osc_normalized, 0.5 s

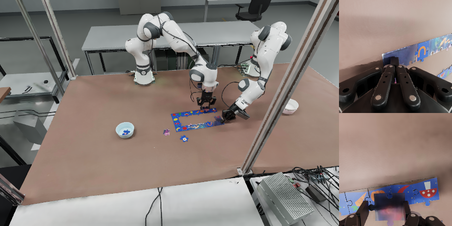R 460 -86 42, -2 3 -100, 7 100 3, 55. L 587 6 16, 1 -57 -82, 1 -82 57, 0. Camera 1492 -486 987, -73 9 -68, 12 99 0

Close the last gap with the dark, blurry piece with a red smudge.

[0.102, 0.242, -0.056, -0.001, -0.004, 0.108, -0.03, -0.001, 0.000, 0.000, 0.000, 0.000, 0.000, 1.00]
